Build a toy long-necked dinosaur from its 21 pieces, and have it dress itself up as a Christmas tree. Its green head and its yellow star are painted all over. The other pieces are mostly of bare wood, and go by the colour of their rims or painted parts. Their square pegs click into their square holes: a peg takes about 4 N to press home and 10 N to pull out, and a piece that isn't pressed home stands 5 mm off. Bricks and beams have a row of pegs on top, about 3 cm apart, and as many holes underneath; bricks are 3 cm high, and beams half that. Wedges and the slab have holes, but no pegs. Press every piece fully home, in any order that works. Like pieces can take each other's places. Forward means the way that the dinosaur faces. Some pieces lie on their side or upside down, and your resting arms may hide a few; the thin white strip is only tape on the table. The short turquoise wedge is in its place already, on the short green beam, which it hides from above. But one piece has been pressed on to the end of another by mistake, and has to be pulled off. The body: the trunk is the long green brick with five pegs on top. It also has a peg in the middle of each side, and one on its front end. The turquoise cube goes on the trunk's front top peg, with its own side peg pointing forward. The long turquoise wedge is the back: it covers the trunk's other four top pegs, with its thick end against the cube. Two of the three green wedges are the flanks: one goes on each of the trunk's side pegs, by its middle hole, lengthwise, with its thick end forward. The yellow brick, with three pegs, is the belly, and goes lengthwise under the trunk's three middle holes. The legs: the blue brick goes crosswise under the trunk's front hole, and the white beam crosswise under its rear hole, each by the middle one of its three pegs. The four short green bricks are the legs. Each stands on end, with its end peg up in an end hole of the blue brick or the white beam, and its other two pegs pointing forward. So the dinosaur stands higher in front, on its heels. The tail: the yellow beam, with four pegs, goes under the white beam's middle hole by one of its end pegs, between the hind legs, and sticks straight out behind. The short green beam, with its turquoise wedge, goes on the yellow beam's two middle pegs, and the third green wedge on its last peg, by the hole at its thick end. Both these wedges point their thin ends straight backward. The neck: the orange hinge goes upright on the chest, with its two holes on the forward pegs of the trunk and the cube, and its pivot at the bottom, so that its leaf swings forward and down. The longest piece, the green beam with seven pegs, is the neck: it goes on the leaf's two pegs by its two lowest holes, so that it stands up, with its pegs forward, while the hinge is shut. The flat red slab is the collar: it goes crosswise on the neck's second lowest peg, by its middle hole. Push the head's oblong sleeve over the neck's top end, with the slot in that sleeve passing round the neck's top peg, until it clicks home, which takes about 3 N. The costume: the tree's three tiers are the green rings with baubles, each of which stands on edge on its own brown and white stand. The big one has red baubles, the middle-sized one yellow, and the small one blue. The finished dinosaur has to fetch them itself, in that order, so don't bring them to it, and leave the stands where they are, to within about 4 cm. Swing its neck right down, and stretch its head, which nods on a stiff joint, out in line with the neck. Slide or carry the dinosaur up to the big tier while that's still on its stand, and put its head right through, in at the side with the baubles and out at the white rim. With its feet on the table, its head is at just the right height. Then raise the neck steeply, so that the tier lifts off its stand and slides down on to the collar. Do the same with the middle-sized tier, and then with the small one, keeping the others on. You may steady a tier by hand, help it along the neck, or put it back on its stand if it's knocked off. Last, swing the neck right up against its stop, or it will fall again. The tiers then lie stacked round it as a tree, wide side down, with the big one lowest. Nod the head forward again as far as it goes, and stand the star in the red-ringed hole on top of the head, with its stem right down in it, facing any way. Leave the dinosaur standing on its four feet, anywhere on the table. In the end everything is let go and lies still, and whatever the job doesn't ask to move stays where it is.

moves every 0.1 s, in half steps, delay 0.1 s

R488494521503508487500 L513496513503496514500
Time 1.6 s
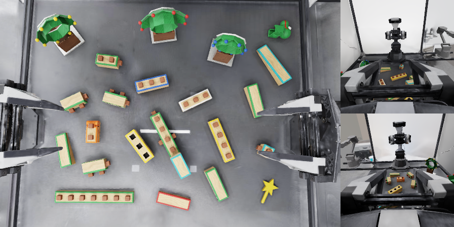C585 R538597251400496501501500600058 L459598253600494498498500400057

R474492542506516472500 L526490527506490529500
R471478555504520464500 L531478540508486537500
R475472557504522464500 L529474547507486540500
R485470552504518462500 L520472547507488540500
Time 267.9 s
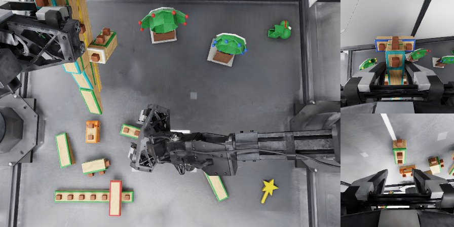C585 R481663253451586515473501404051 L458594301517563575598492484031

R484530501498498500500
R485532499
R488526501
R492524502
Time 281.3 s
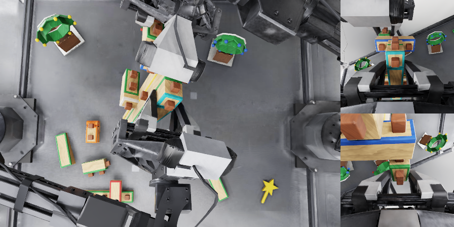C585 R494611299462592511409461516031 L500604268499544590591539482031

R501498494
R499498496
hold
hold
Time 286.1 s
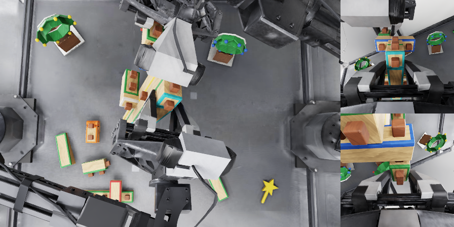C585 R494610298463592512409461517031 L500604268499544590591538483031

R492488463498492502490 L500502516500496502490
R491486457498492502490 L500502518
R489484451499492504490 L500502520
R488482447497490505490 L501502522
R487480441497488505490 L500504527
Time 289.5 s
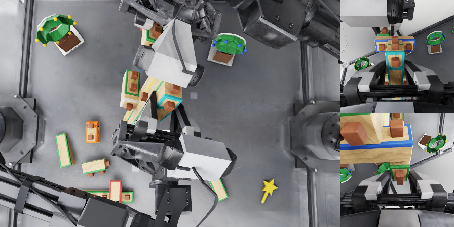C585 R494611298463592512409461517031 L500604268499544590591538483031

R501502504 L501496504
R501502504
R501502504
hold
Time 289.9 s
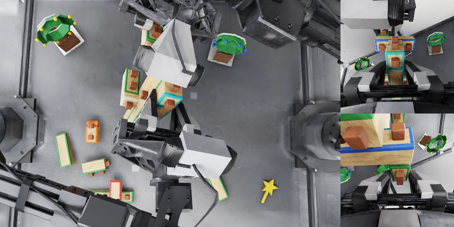C585 R494611298463592512409461517031 L500604268498544590591538483031

R503500503
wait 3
R500500498 L500502498
R499500494 L498502498498500500490
R499500496
L498504498
R501502496 L498504498
R503502495 L496502499
R503502493500500498490 L496500501500498500490
R502500491 L497496503502498500490
R500500492 L501496504
R498498490 L503496505502502500490
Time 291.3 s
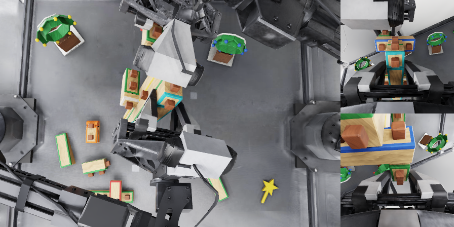C585 R494611298463592512409462517031 L500604268498544590591538483031

R495496489500498502490 L503498503
R492494490 L502504502
R493496487 L498502502498500500490
R497498484498496500490 L495504503
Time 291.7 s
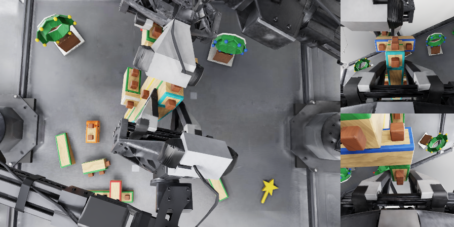C585 R494611298463592512409462517031 L500604269499543590591538483031

R497496484 L495504503
R497496486 L495504505
R495496485 L495502505
R495496487 L495500505
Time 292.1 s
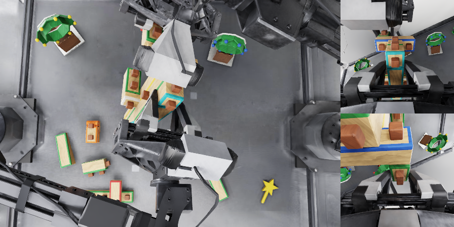C585 R494611298463592512409462517031 L500604268499543590591539482031

R495498487 L495500505
R497496486 L495500505
R497498488 L495498507
R497496488 L495498507
R497498488 L497498507
R498498490 L498496509
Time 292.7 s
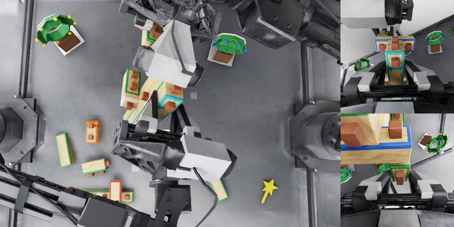C585 R494611298463592512409462517031 L500604268500544590590539481031

R498496492 L497498507
R498496490 L499498506
R498498492 L498498509
R501500496500500498490 L498498509502496500490
R500504500 L497498507
R502502498500502498490 L496496509
R503500495 L497498507502494498490
R504504501 L497496507
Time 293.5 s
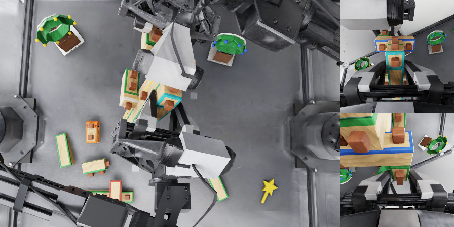C585 R494611297464592511409462517031 L500605268499544590591539482031

R505504503500502498490 L497496505
R505502503 L499498504500498500490
R503500505 L498502502
R499500504502500500490 L501502504
R497500507502500502490 L503502503500500500490
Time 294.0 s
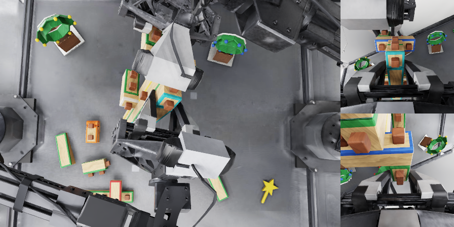C585 R494611296464592511409462517031 L499605268499544590591538483031

R495500507 L505498505
R497500503 L506492509504500499490
R502504502500502498490 L506492507
R504506499 L502490508506498499490
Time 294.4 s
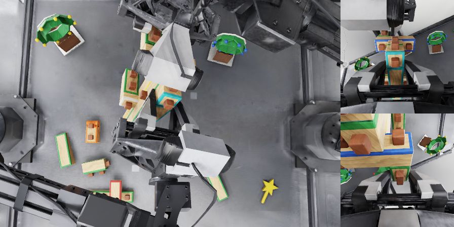C585 R493611296463592511409462517031 L499605269498544590591538483031

R506504501499502496490 L499494506
R508504498 L495496505502494500490
R504502499 L497500503500496500490
R500502502500502500490 L497504503498496500490
R496500501500500502490 L498504502498498502490
R492496502501498504490 L503504505498500502490
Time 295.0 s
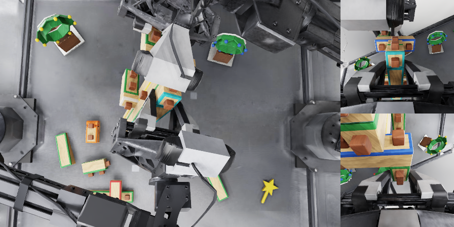C585 R493611296463592511409462516031 L499605269498544590591538483031

R500500502 L504500507500500500490
R504502499498502498490 L502496508504498499490
R503502497 L502496508
R503502497 L503496505
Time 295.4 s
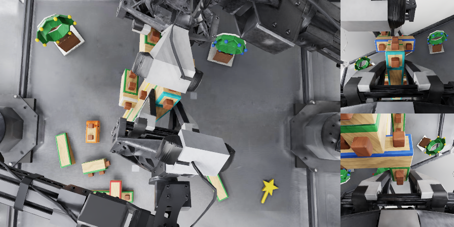C585 R493611296463592511409462515031 L499605269498545589591538483031

L504496507
L503496505
L502496508
L502496508
L503496505
L502496508
R501498496 L502496510
R500496492498502500490 L503498512
R499496488 L503498512
R497496486498500500490 L501498514
R496494482 L500498516502496500490
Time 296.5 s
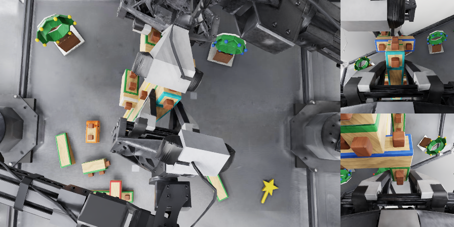C585 R493611296463592511409462516031 L499605269498545589591538483031

R496492480 L500498518
R495490477498498502490 L498498521
R492490473 L499500523502494502490
R491492469497496503490 L497500525502494502490
R490490465497494503490 L498500527502494502490
R492492471497496503490 L499500525502494502490
R492492475 L501498522502494502490
R493492477 L499500523502494502490
R492494475 L501500522502494502490
R492492475 L501500522
R492494475 L501500522
R492492475 L501500522
R494494475 L501500522
R494494475 L501500522
R494494475 L501500522
R494496483498498500490 L501500516502496500490
R497500486 L501500512502498500490
R498500492500500500490 L500500508
R497502497 L501500504500500500490
R500500498
R502502502500502498490 L500500502
R501504506 L500498500
R501504506
R501504504
R499502504
R501502506
R501502506
R501504506
R501502506
R501502506
R501504506
R501504506
R501504504
R501504504
R501506504
R501506504
R501504504
R501504504
R501502504
hold
R501502504
hold
R501502504
R501500504
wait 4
R500500500502500500522
R500502500500500500522
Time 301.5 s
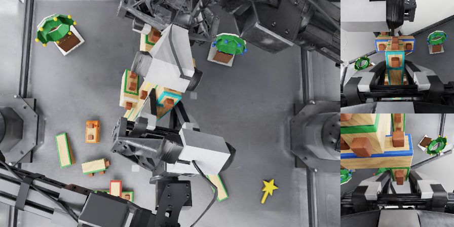C585 R493611296464593511409462516033 L499605269498545589591538483031

R500500500500500500518
R502496502 L500504490
R502496502 L499506484
R502496502 L499506488
